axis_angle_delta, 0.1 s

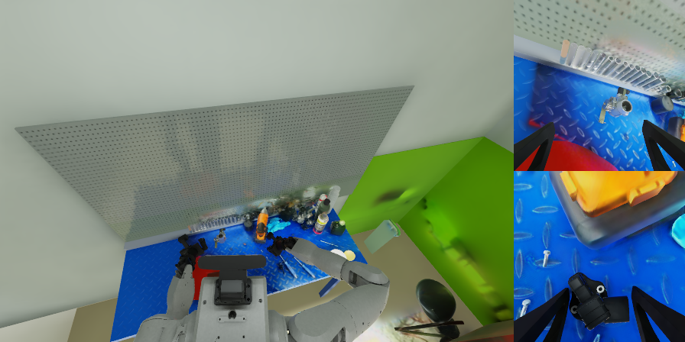R 522 -184 14, 30 46 -84, 83 -56 -1, 63. L 452 258 211, 80 2 -60, 32 -86 40, 89. Camera -51 -47 1318, 70 -2 -72, -1 -100 2

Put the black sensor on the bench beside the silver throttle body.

right position: 0.0 0.0 0.0; gripper: 2.2
left position: 0.0 0.0 -0.3
